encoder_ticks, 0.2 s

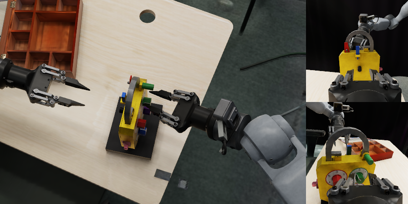R joints -17 62 -37 92 33 -16 -33, 444 187 151, 12 91 -39, 99 -8 12, 33. L joints 48 -16 10 -67 -71 -29 84, 383 330 166, 17 -97 -20, -98 -18 2, 39. Camera 108 33 1015, 35 15 -92, 40 -92 0
1853,2754,1625,3099,2420,1862,1668,33,2594,1864,2157,1282,1246,1713,3006,39

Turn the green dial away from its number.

1858,2758,1627,3092,2421,1862,1664,33,2594,1864,2157,1282,1246,1713,3006,41
